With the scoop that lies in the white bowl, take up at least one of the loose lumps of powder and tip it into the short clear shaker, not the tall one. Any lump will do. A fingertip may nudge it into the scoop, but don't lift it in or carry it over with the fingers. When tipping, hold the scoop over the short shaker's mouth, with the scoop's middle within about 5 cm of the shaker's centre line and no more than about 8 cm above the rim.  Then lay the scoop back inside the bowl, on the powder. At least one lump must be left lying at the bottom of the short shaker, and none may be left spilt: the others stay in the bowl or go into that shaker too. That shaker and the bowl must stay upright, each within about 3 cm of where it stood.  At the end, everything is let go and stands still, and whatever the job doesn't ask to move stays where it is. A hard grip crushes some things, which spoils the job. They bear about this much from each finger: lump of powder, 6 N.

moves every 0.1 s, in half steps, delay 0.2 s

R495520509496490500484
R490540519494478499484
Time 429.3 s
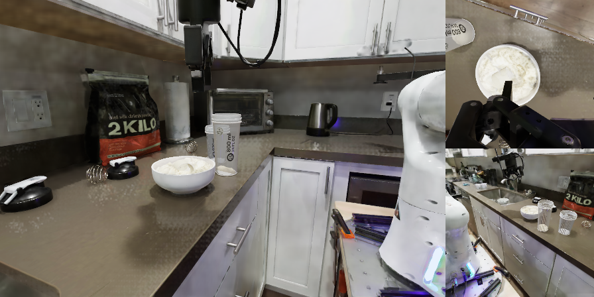C513 R493498370502599517491517402088e611420348

R484562530489466499466
R480576537486460497475
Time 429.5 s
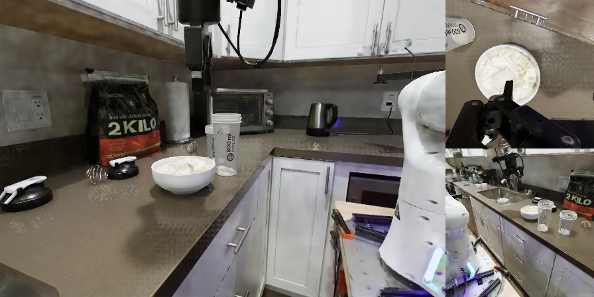C513 R493499370502599517493517402082e611420348

R478584538483456498462
R476586537483454498472
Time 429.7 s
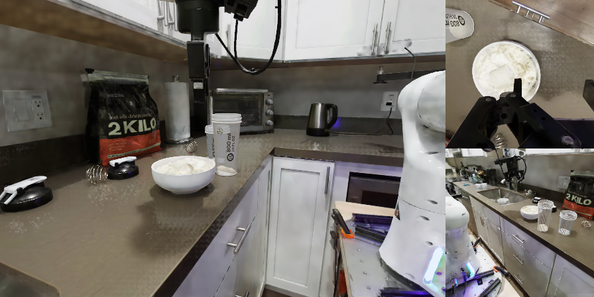C513 R492503372501599515501515401065e610420349

R475588534483452498462
R474588532485452499471
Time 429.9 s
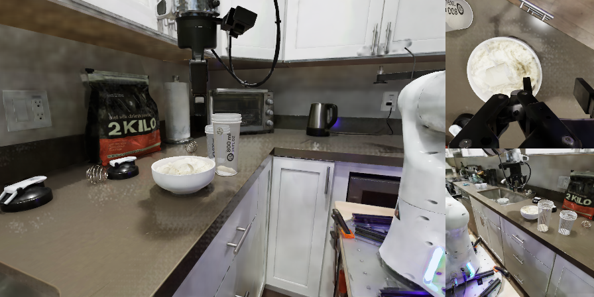C513 R491510376500599512511512401047e607420351

R480564521488464501480
R482558517488470501476
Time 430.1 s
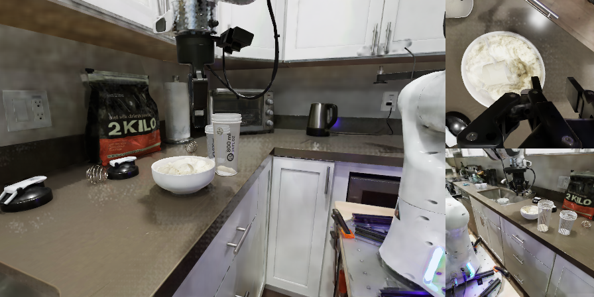C513 R489516379500600508523508403029e604420353

R485550512491476500485
R485548510491478500488
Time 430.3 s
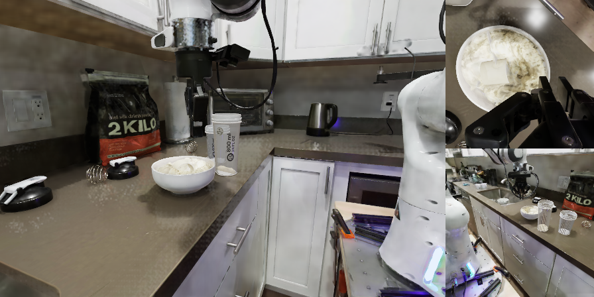C513 R488522381500600506531505405014e600420354

R486544509493480501495
R487538507493484501500
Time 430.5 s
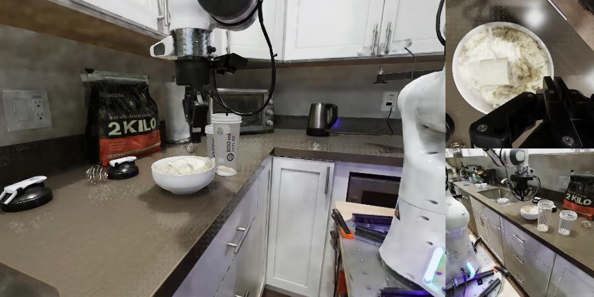C513 R487526383501600504536504407003e598420355

R490532506495488502500
R492526502496490503500
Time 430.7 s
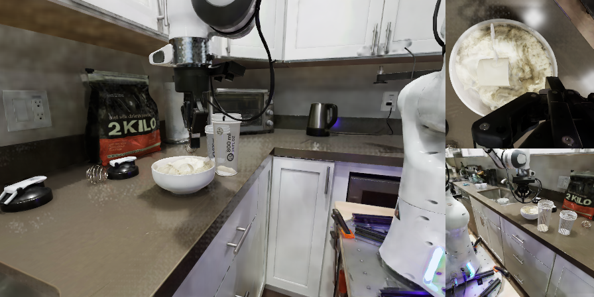C513 R487529383501600503540502409001e595420356

R492522502496492503500
R493518501496494503500
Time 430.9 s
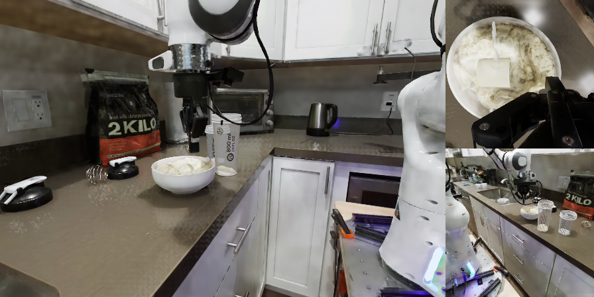C513 R486532384501600502543501410001e594421357

R495518502496494503500
R495518502496494503500
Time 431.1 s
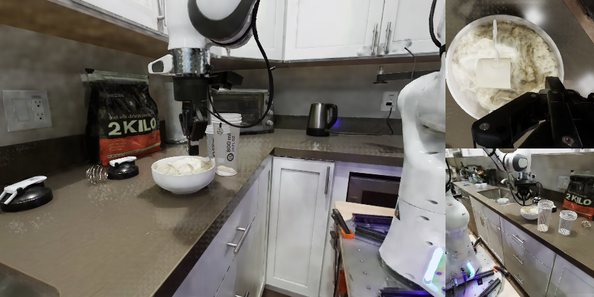C513 R486533384501600502544501410001e593421357

R496514500496496503500
R496508500496496503500
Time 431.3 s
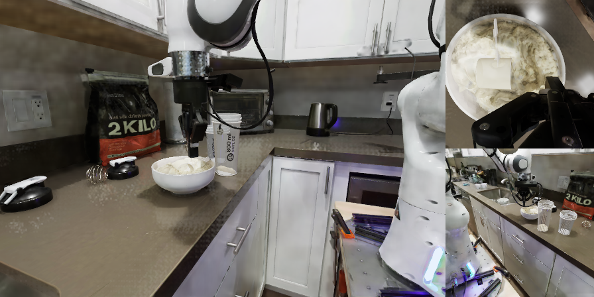C513 R486535385501600502545501411001e592421358

R496502500
hold
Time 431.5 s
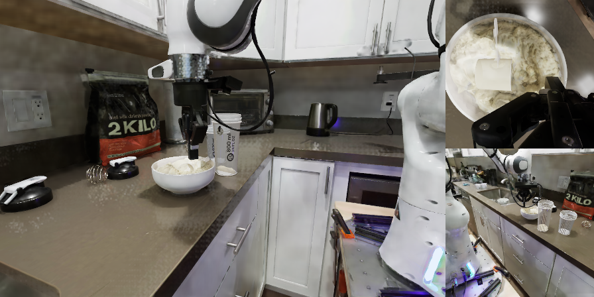C513 R486536385501600502545501411001e591421358

hold
hold
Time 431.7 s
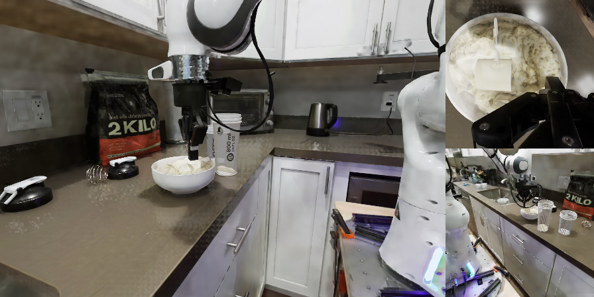C513 R486536385501600501545501411001e591421358

hold
hold
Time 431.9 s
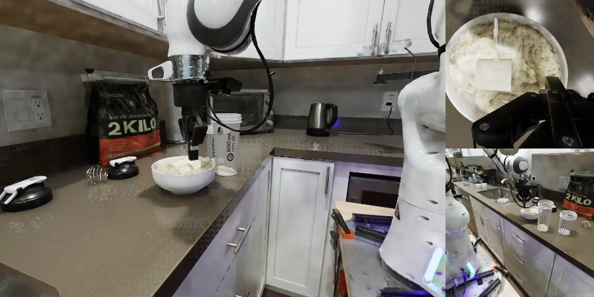C513 R486536385501600501546501411001e591421358

hold
hold
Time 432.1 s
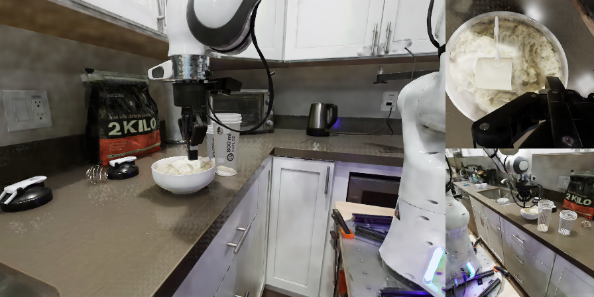C513 R485536385501600501546500411001e591421358

hold
hold
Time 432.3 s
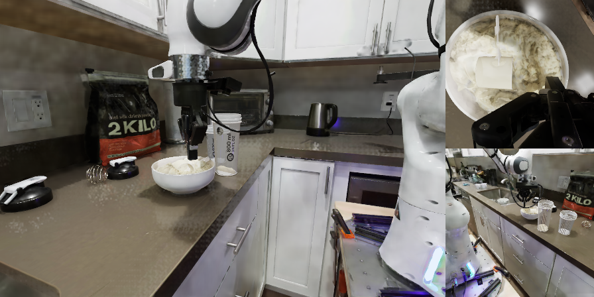C513 R485536385500600500546500411001e591421358

hold
hold
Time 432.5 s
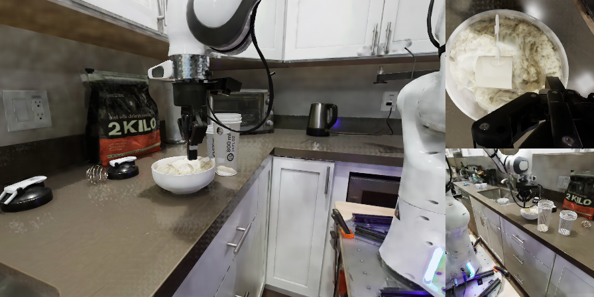C513 R485536385500600500547500412001e591421358

hold
R504512497500502500500
R504524493500504500500
R505534491
R503540490500506500500
R501540494
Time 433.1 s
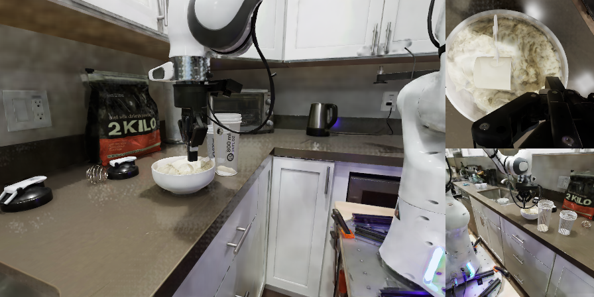C513 R485537384500600500547500411001e591421358

R500538496
R497536496
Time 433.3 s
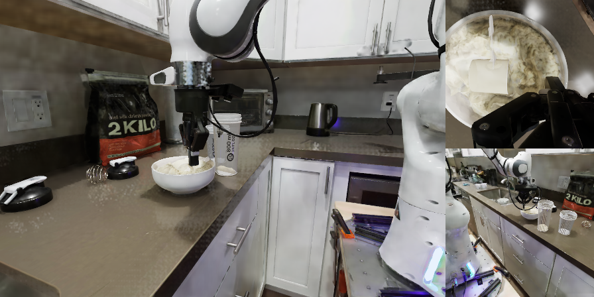C513 R486540384500600500547500412001e590421358

R497534496
R497532496
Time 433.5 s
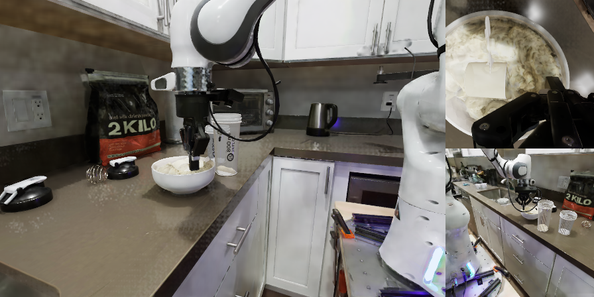C513 R486543384499600500547500411001e589421359

R497532496
R496524500
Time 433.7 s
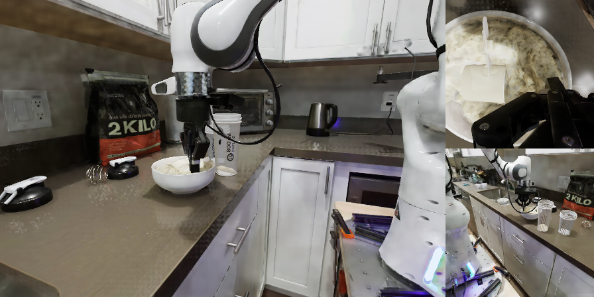C513 R486545384499600500546500411001e588422359

R494514503
R488506510
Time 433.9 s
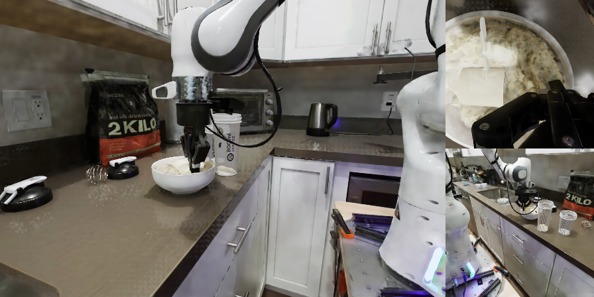C513 R486547384499600500546500411001e587422359

R483504518
R480504525
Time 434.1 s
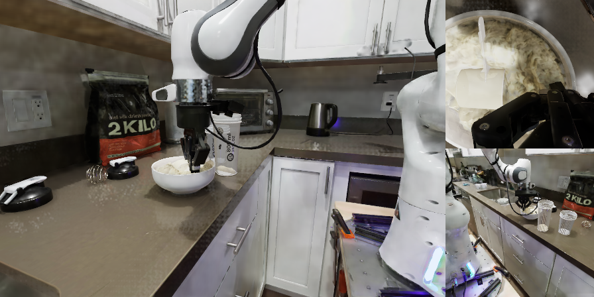C513 R486548384499600500546500411001e586422359

R476504533
R473504533
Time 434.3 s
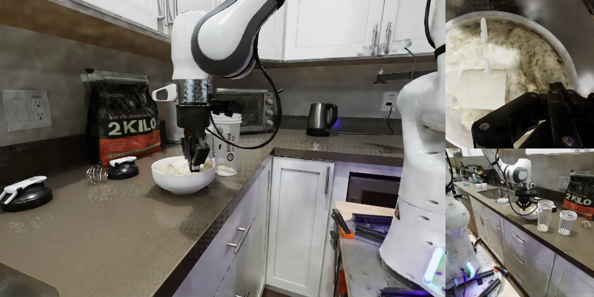C513 R486548385499600500546500411001e586422360

R474504532
R478504529
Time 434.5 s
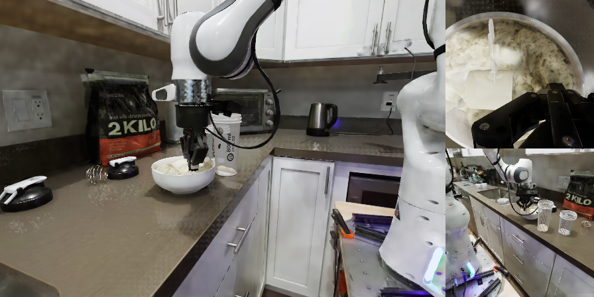C513 R485548386499600500545500411001e585422360

R481504528
R481504526
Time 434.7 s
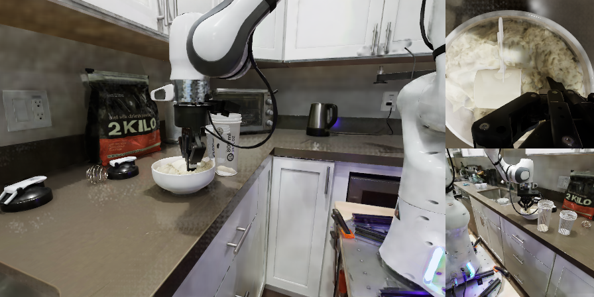C513 R484548388499600500544501410001e584423361

R483504527
R485504524
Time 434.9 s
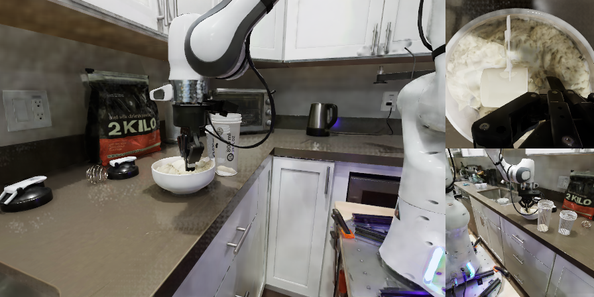C513 R483548389498600500544501410001e583423361

R488504519
R493504514
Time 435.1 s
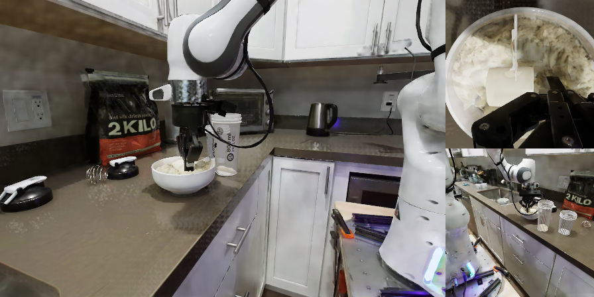C513 R482548390498600500544501410001e582423361

R494504511
R497504510
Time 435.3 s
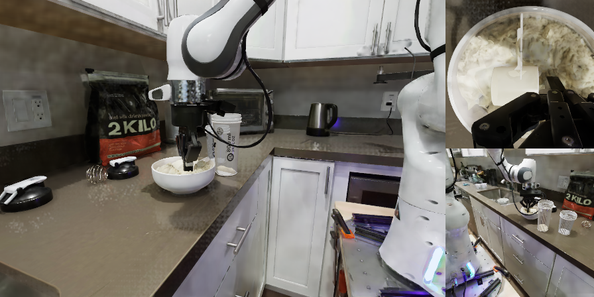C513 R481548391498600500544501410001e582423362

R497504510
R497504510
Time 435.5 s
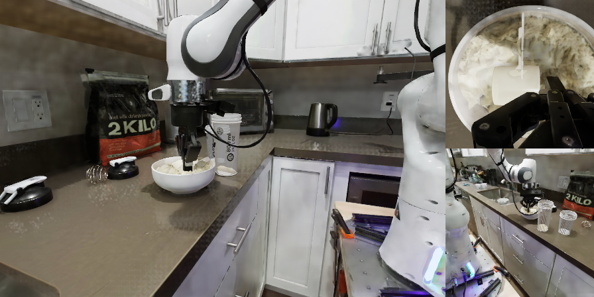C513 R481548391498600500544501410001e582423362

R497504510
R497504510
R498504508
R500504504
hold
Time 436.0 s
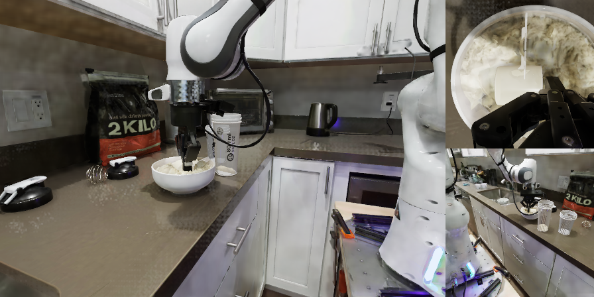C513 R481548392498600500544501410001e581424362

hold
R501504498
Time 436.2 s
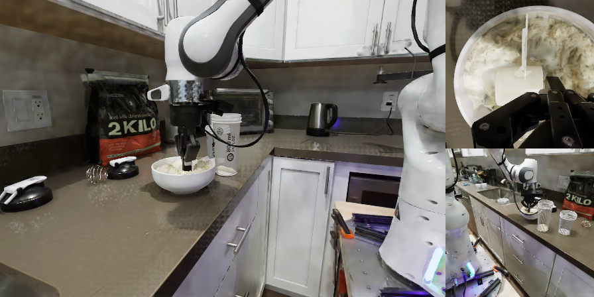C513 R480548393499600500544500410001e580424362

R501504498
R501504498
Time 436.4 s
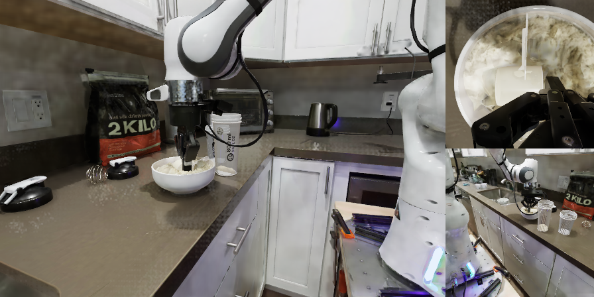C513 R480548393499600500544500410001e580424362

R501504498
R501504498
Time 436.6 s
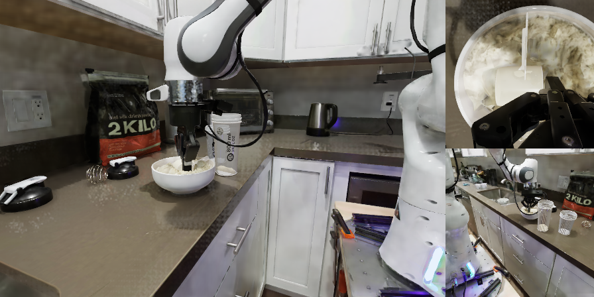C513 R480548393500600500544500410001e580424362

R501504498
R501504498
R501504498
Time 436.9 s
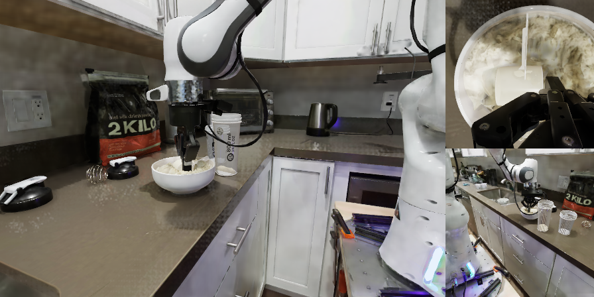C513 R480548393500600500544500410001e580424362

R505494491
R507484483
R514466482
R519450485
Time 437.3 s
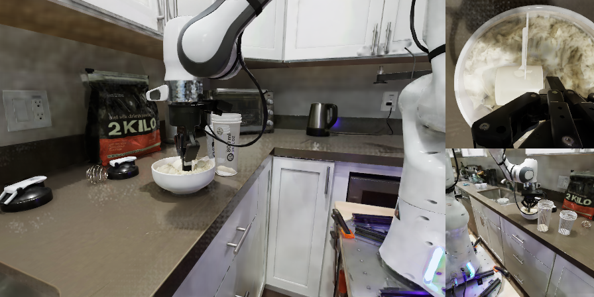C513 R480548392500600500545500411001e580424362

R527432501
R528416515
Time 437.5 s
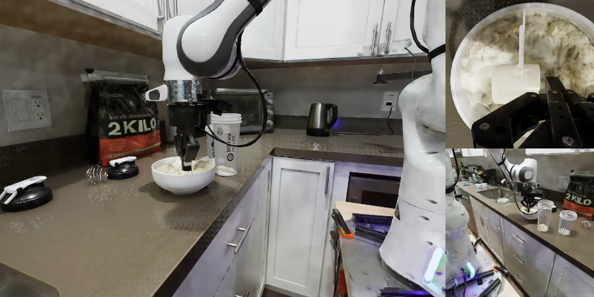C513 R481548391501600500545500411001e580424362

R526418536502504501515
R524426553503502499515
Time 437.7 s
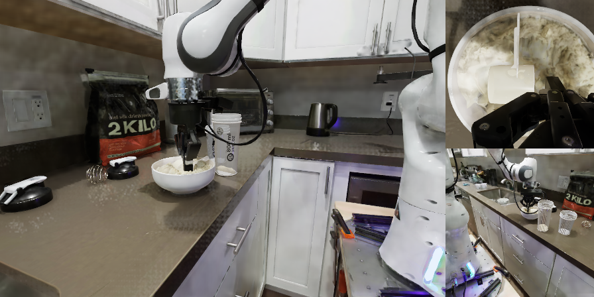C513 R482546391502600500545499411001e582423362

R521448563503500499523
R517468566503500499514
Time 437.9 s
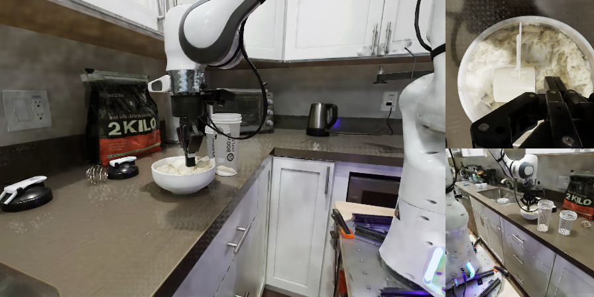C513 R483541393502600500544499410007e584423361

R513490552503500499512
R510506537503500499507
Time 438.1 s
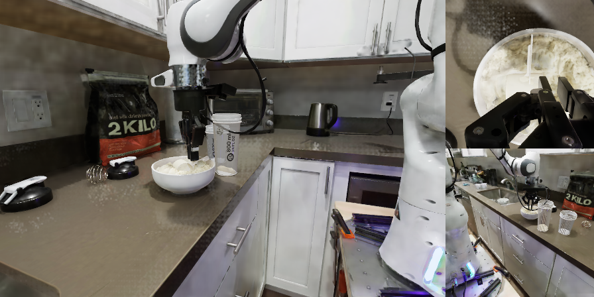C513 R484539398503600501544499410018e585422362

R503506520
R500508513
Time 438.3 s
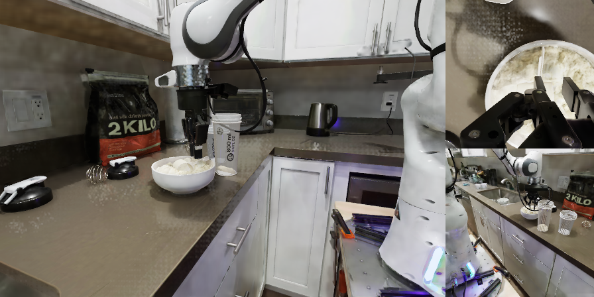C513 R486539401504600501544499410027e585423362

R496506512
R495504513501498507500
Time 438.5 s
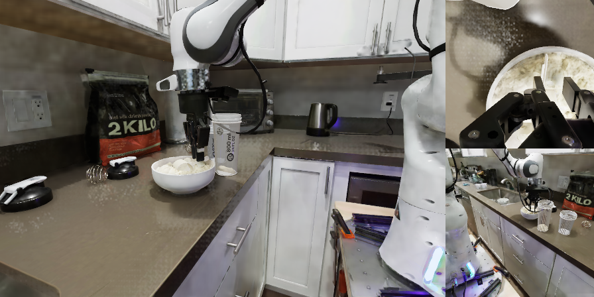C513 R487542402505600501544499410028e584423363

R493498512501498507500
R495498513502500508500
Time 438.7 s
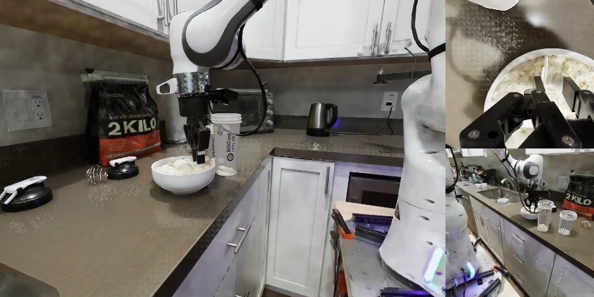C513 R487543402506600501544498410028e583423363

R496500512502500508500
R498502512502500508500
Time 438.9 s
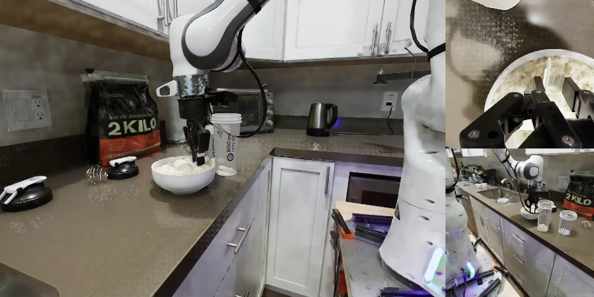C513 R487544403506600501544498410028e582424364

R501504512501500507500
R501500512501500507500
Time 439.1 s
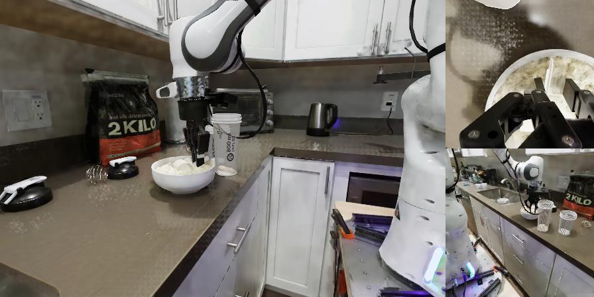C513 R487545403506600501544498410028e581424364

R499494511502500508500
R498490508502500508500
